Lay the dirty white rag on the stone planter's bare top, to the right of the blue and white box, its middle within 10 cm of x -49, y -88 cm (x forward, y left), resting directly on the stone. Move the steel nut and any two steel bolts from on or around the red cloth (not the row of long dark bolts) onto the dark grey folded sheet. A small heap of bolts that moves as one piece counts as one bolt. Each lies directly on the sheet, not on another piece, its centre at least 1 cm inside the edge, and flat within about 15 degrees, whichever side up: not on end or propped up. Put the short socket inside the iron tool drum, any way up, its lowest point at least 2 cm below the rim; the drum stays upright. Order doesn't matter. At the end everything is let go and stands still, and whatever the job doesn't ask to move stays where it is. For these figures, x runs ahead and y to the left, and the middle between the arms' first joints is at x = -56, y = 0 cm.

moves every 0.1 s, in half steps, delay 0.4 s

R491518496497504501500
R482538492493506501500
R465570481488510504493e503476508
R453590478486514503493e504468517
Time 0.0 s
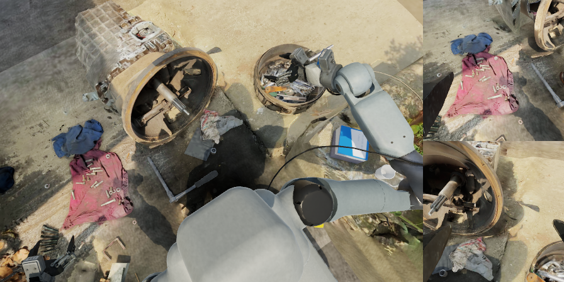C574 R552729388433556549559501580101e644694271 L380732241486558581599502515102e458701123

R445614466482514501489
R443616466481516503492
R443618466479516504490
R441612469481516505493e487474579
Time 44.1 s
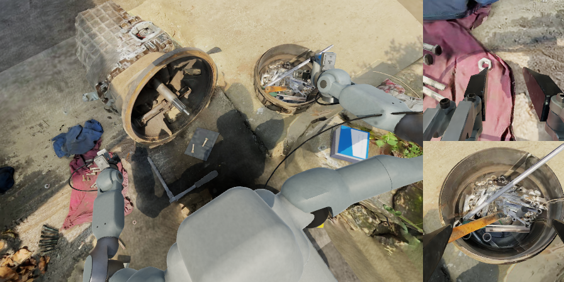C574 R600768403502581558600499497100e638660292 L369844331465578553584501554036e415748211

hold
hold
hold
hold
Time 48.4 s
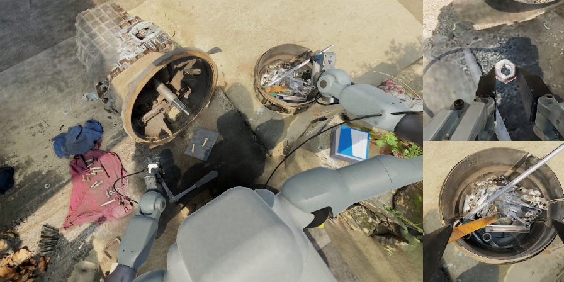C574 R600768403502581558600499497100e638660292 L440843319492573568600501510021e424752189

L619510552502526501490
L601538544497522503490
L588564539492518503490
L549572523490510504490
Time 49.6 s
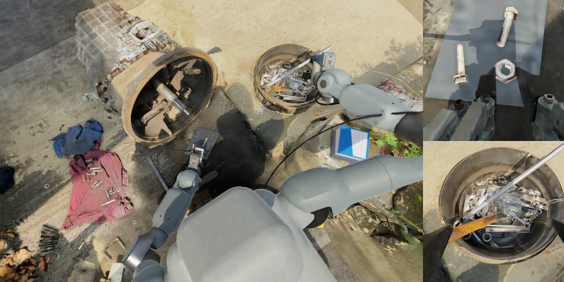C574 R600768403502581558600499497100e638660292 L486861337514577562597501477021e442762218

hold
hold
hold
hold
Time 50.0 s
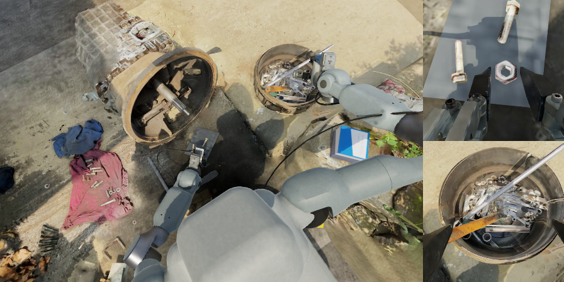C574 R600768403502581558600499497100e638660292 L486862338514578561597501477033e442762218

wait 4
L497480497503500499500
L496460494507500499500
L486426488512500496515
L480402481517500496515
L459396468514500497521
L452398454510502498513
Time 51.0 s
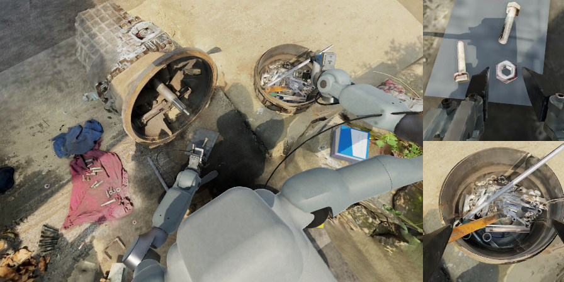C574 R600768403502581558600499497100e638660292 L485859337514577563597502477034e439761215

L435410447507502499518
L430418443507504499512
L428426438505504498518
L426428439507502499513
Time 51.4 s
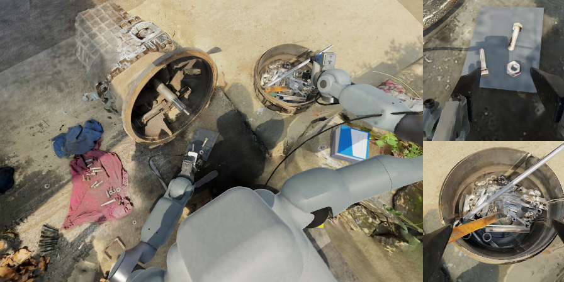C574 R600768403502581558600499497100e638660292 L476841329515571568597502477057e428756201

L426428439507502499518
L426430437505502498512
L429432442506502500517
L432438444506504500511
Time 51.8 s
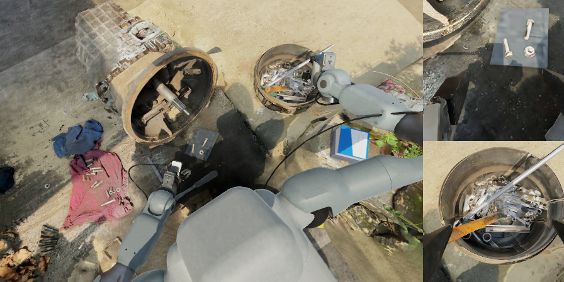C574 R600768403502581558600499497100e638660292 L460827316517569571597502475077e415743186

L452454459504504500511e482438449
L464466472503500499506e493460465
L488480488
L494492498
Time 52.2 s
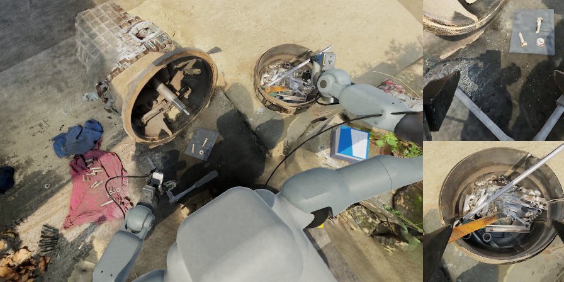C574 R600768403502581558600499497100e638660292 L445814303519566572596502473096e405728173

L504496502
L504496502
L503496503
L501496503
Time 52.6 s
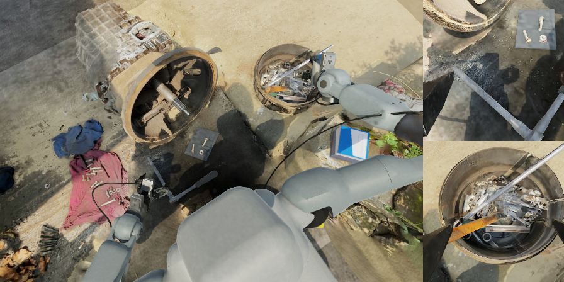C574 R600768403502581558600499497100e638660292 L440810300519566573596502473101e403720167

hold
hold
hold
hold
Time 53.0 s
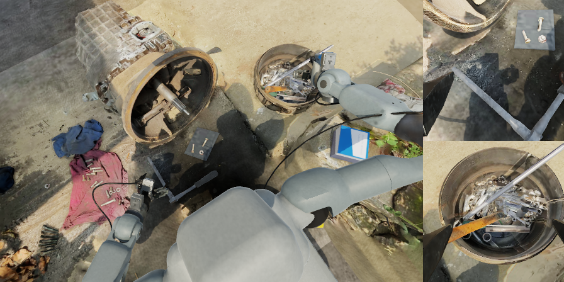C574 R600768403502581558600499497100e638660292 L441810300519566573596502473101e403720167

hold
hold
hold
hold
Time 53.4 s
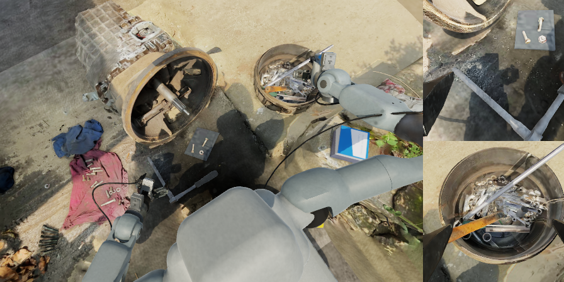C574 R600768403502581558600499497100e638660292 L441810300519566573596502473101e403720167

hold
hold
hold
hold
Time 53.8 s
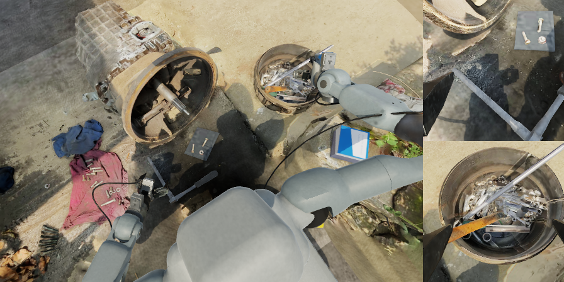C574 R600768403502581558600499497100e638660292 L441810300519566573596502473101e403720167

done
